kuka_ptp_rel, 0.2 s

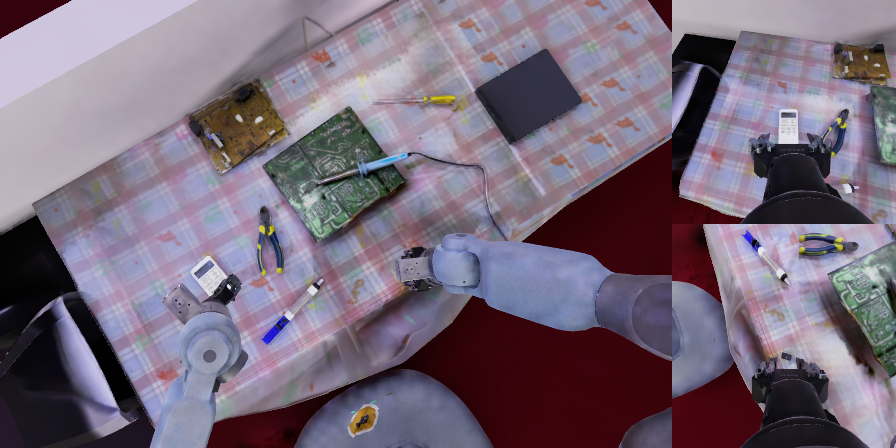R joints 51 44 -129 97 72 -20 -17, 417 -291 12, 7 16 -98, 91 -41 0, 43. L joints 5 -68 31 -81 -125 31 -85, 596 93 85, 33 6 -94, 18 -98 0, 88. Camera 481 -135 1089, 10 -7 -99, -52 -86 1

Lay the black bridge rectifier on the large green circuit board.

R: PTP_REL {A1 0.08, A2 0.18, A3 0.03, A4 0.19, A5 0.26, A6 -0.43, A7 0.27}
R: GRIP(0.0)
L: PTP_REL {A1 -1.07, A2 0.57, A3 1.75, A4 0.01, A5 -1.05, A6 -1.01, A7 0.88}
L: GRIP(86.1)
